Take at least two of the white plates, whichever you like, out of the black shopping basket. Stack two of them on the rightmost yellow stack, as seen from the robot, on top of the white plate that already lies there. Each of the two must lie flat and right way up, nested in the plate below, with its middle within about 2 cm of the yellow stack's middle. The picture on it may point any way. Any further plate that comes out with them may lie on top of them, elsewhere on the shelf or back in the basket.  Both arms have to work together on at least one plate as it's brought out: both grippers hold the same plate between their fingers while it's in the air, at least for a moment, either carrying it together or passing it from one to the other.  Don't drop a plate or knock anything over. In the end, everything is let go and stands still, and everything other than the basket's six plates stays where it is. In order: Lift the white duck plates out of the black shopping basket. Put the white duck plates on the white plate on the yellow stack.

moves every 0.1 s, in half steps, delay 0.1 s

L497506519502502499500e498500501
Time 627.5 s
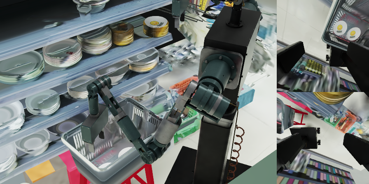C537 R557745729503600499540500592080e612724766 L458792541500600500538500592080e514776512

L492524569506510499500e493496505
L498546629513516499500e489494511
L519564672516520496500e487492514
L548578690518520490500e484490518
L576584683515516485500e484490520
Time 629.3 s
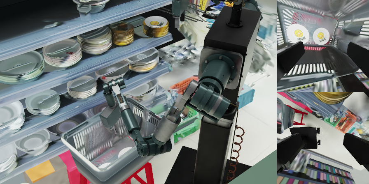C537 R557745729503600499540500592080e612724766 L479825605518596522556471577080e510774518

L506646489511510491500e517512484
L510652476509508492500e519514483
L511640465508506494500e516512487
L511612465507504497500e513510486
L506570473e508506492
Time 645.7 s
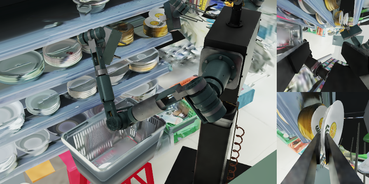C537 R536741731472556578482417553006e586659744 L483723621544559568538419545059e481741521

R490518513
R489520515503500501495
R489520515
R489522515503500501495
R489522515e489500489
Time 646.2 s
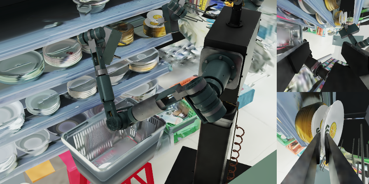C537 R533745735471554579483416552006e584660743 L483723621544559568538419545059e481741521

R493512509e493492488
R493504509
R489504511
R491504510
R493504509
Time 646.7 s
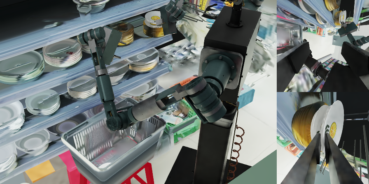C537 R531748737471554579483416551006e583660742 L483723621544559568538419545059e481741521

R496500506502500499514
R499496503500500500508
R502494499500500500505
R503492497e499484487
R504496490e492484482
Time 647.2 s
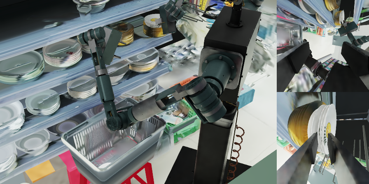C537 R530747738471553579483416551018e584660742 L483723621544559568538419545059e481741521

R504496485
R506498478500500500505
R509498475500500500505
R504498483
R503492486497500499517
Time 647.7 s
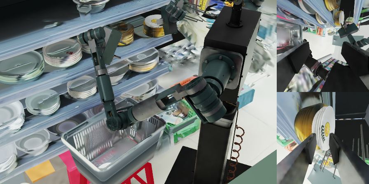C537 R532746734471553580484415550024e582657739 L483723621544559568538419545059e481741521

R506486482496500500517
R507482480493500499500e511476491
R508482479493500499500e513472490
R503484486
R503486486497500499520
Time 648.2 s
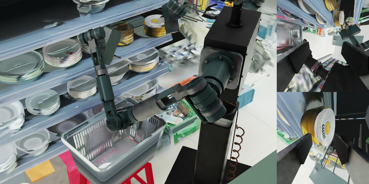C537 R533743730472557577483418554041e584654737 L483723621544559568538419545059e481741521

R506482484497500497520
R506480482495500498505
R506478482
R506478482496500500500e513476490
R505480481e515476489
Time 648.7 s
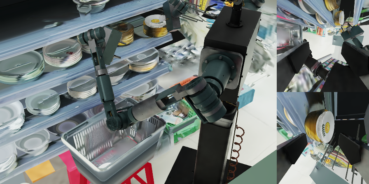C537 R535739725473560575482420557061e585651737 L483723621544559568538419545059e481741521

R502486488
R500496496
hold
hold
hold
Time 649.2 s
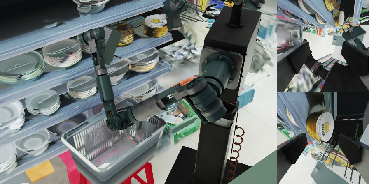C537 R535736723473561574482421558061e587648735 L483723621544559568538419545059e481741521

hold
hold
hold
hold
hold
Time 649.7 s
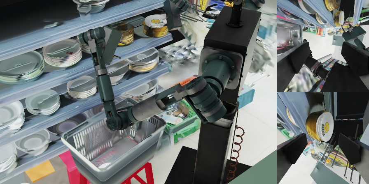C537 R535736723473561574482421558061e587648735 L483723621544559568538419545059e481741521

hold
hold
hold
hold
hold
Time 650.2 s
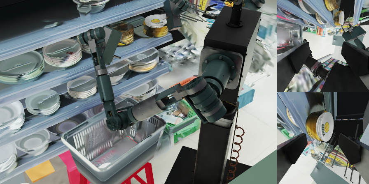C537 R535736723473561574482421558061e587648735 L483723621544559568538419545059e481741521

done
